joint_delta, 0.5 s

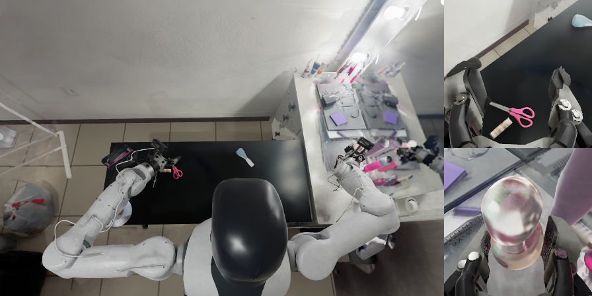R joints -154 26 106 -72 56 15 -31, 496 -701 112, 72 -58 -39, -63 -77 -1, 59. L joints 5 1 9 -118 14 -11 -7, 441 270 232, 68 -57 -47, -64 -77 0, 70. Camera 67 42 1259, 36 -1 -93, -2 -100 0

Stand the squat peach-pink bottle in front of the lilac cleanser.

R381541542573553463491459 L500500500500500500500501
